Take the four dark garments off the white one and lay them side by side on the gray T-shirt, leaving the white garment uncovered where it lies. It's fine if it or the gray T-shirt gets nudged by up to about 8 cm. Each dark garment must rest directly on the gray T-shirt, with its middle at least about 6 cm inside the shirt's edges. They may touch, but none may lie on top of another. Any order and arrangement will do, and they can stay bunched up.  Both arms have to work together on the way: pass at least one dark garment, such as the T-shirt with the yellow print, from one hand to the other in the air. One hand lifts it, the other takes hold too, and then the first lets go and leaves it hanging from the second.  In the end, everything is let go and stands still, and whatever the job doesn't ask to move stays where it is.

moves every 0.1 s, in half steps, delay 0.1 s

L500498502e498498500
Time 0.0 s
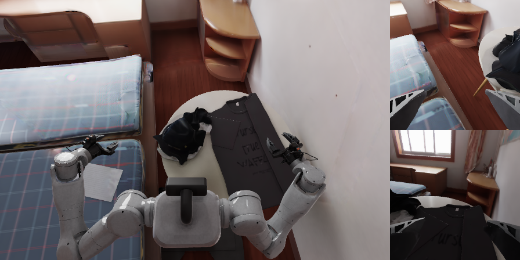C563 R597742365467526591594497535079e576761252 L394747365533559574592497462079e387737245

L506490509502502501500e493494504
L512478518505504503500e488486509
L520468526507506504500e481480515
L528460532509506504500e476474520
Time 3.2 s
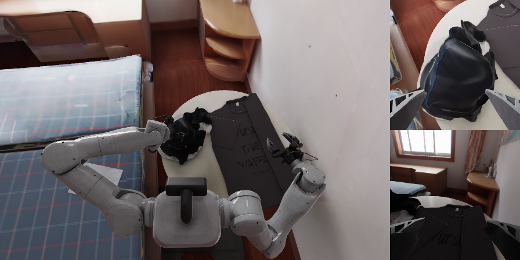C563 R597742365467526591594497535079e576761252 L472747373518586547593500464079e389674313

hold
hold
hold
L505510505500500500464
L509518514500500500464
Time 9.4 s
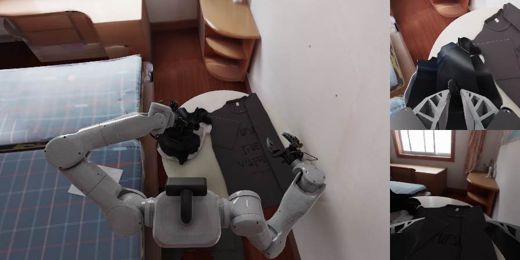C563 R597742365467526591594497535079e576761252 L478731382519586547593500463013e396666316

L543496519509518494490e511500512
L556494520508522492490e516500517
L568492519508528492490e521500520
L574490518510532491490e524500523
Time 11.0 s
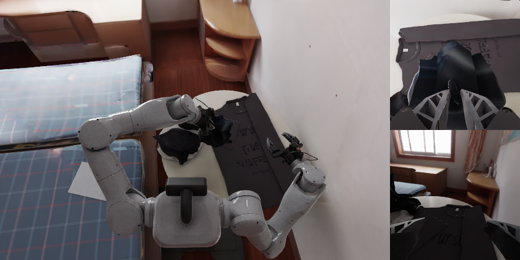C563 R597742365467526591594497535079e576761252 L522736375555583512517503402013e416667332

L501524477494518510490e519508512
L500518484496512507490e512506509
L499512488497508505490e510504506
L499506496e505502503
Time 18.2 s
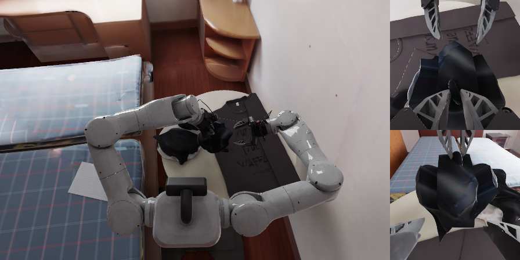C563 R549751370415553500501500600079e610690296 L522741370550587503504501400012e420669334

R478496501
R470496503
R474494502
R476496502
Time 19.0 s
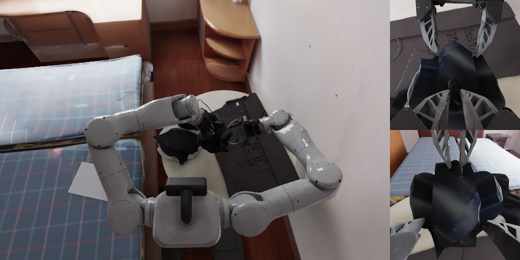C563 R540750371415553500501500600079e609689298 L522741370550587503504501400012e420669334

R482500500
R485500499
R487500499
R487500499
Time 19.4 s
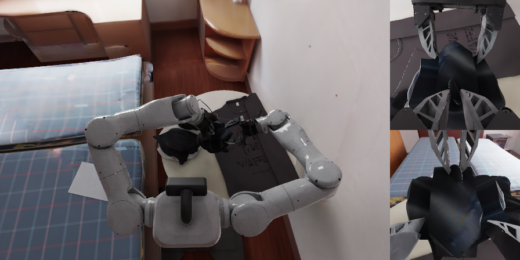C563 R537750371415553500501500600079e609688299 L522741370550587503504501400012e420669334

R485500499
R487500499
R490500500
R490502500
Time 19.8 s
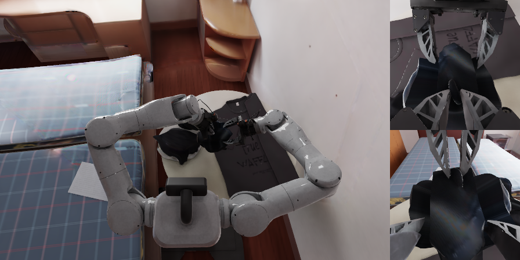C563 R535750371415553500501500600079e608688299 L522741370550587503504501400012e420669334

R489502498
R489500498
R488500501
R488500501
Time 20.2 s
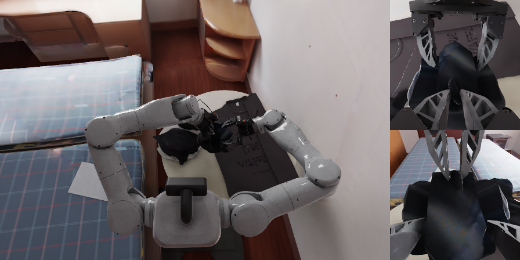C563 R533750371415553500501500600079e608687300 L522741370550587503504501400012e420669334

R489502498
R489500498
R489500498
R492500500
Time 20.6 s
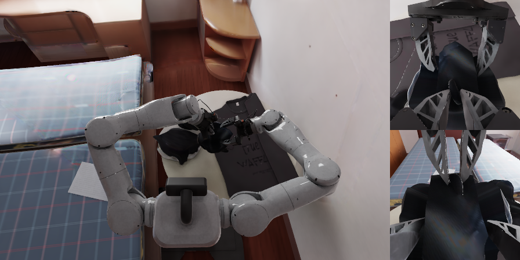C563 R531750371415553500501500600079e608687300 L522741370550587503504501400012e420669334

R496500499500500500460
R498502500500500500460
R500502500500500500460
R500502500500500500460
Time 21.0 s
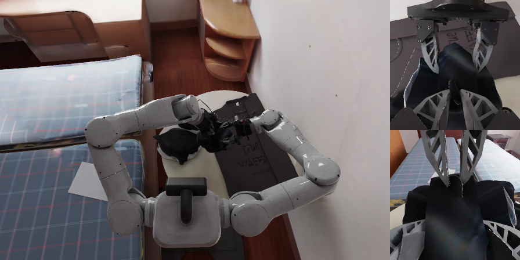C563 R530750371415553500500500600060e608687301 L522741370550587503504501400012e420669334

R500500500500502498460
R500500500500502498460
hold
hold
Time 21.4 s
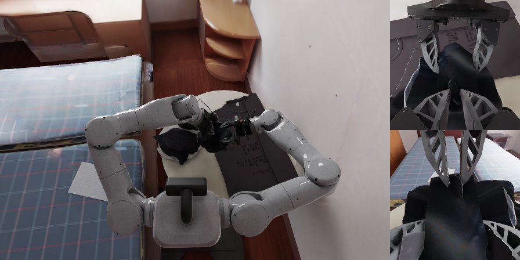C563 R530750371415553501501500600060e608687300 L522741370550587503504501400012e420669334

hold
hold
L502500500500500500532
L502500500500500500532
L500500500500500500525
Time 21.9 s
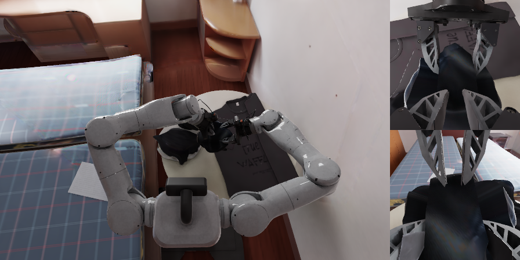C563 R530750371415553501501500600060e608687300 L522740370550587503504501400027e420669334

L498502500500500500506
hold
hold
hold
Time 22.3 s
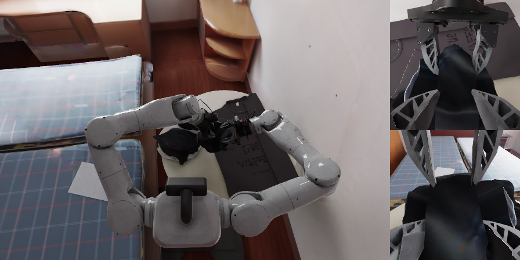C563 R530750371415553501501500600060e608687300 L522740370550586503504501400043e420668334

L492490500
L486480501
L486476501
L488476501e500468482
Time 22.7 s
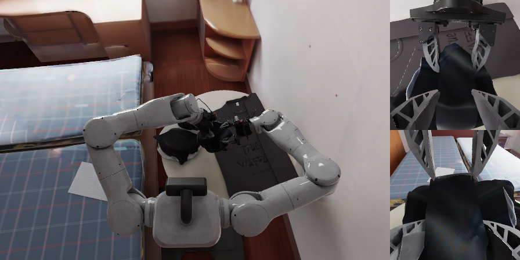C563 R530750371415553501501500600060e608687300 L521738370550587502504500400043e419667333

L485474499e501464477
L482472502
L485472499
L490482502
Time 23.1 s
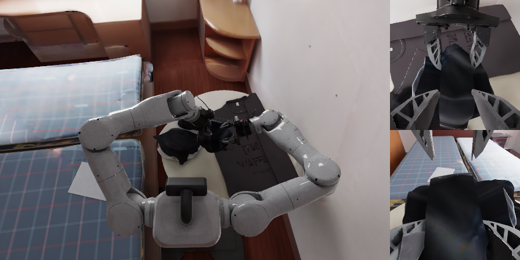C563 R530750371415553501501500600060e608687300 L518733370550587502504500400043e418663329

L496492501
Le505488495
Le505490495
hold
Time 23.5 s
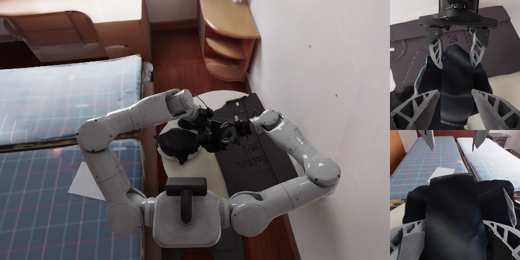C563 R530750371415553501501500600060e608687300 L517732370550586503504500400043e418661328

hold
L500500500e502498500
L499504504500496498500e498500499
L498506509501490496500e491500496
L495506514504486491500e482502492
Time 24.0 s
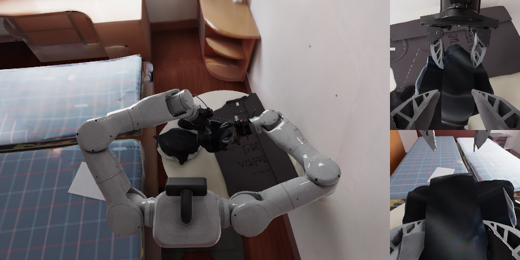C563 R530750371415553501501500600060e608687300 L517732371551586504506501400043e417661328

L491506516506484488500e475502489
L486508520504478489500e473504488
L480512521504474489500e470504486
L475514524504470489500e468506485
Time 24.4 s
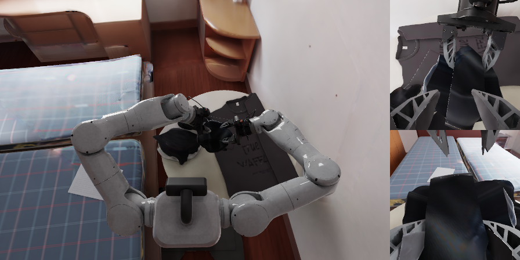C563 R530750371415553501501500600060e608687300 L516734375556582514520503402043e413662326

L467518524502464489500e465506483
L458520522500460490500e462508480
L447526519498458492500e462508478
L436530515499456494500e462510478
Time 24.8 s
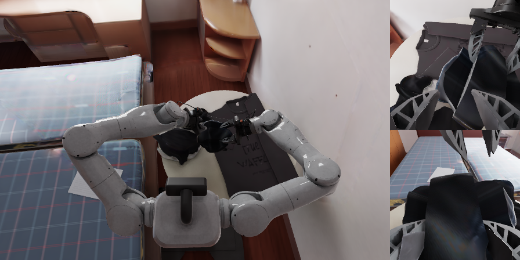C563 R530750371415553501501500600060e608687300 L509737380556577530546501411043e406663323

L428536507496456499500e462510478
L421540498492456502500e466512477
L418542492491456504500e468512479
L416544483491458504500e470512478
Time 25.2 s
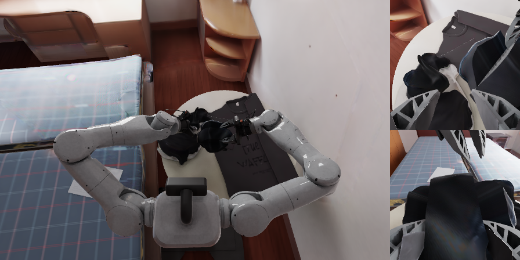C563 R530750371415553501501500600060e608687300 L494745381544578544572499431043e399666319

L420544475489462507500e473510480
L425542468488466509500e477510483
L433534468490470509500e480510484
L446528470492476508500e483508488
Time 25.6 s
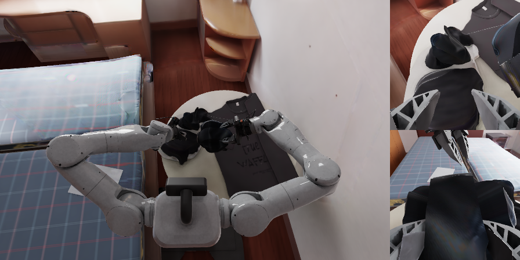C563 R530750371415553501501500600060e608687300 L478754377527584547588499452043e394668315

L460520477493482506500e488506491
L476512485495490503500e492504494
L488504494e497502497
L496500499
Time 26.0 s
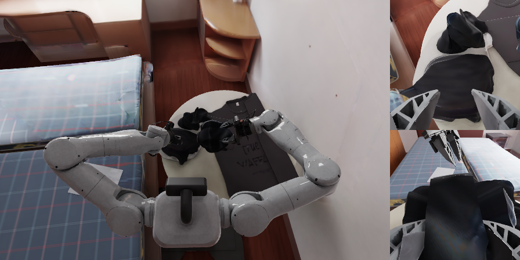C563 R530750371415553501501500600060e608687300 L471757372519587546592500461043e392669314

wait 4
R502502510500504502490e499500504
R507508539497518505490e494500512
R519522580496536507490e489500523
R537538615492552508490e485502532
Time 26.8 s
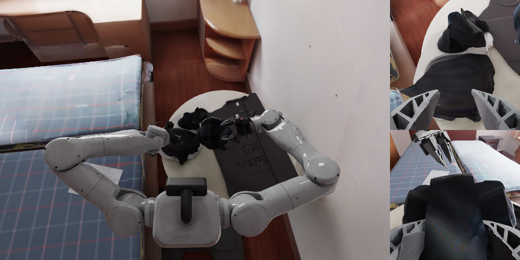C563 R531750377414550509511501599060e607687302 L471757372519587546592500462043e392669313

R563552639492564508490e481504541
R595568652493574504490e477506544
R628580651493580497490e474510547
R650582640492580492490e472512546
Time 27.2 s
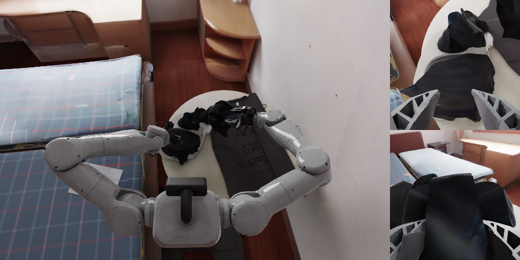C563 R546759407425546547557507582060e603688309 L471757372519587546592500462043e392669313

R661578619495576489490e472516546
R659568592497568486490e473518541
R644556563497558486490e477516532
R612538542499544488490e481514525
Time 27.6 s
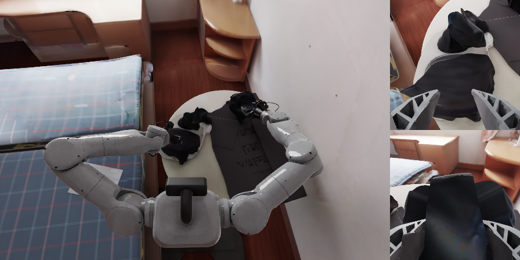C563 R578772430463551577591504541060e598690317 L471757372519587546592500462043e392669313

R567524521500524492490e488510517
R527512508499508496490e494506508
R507506503
hold
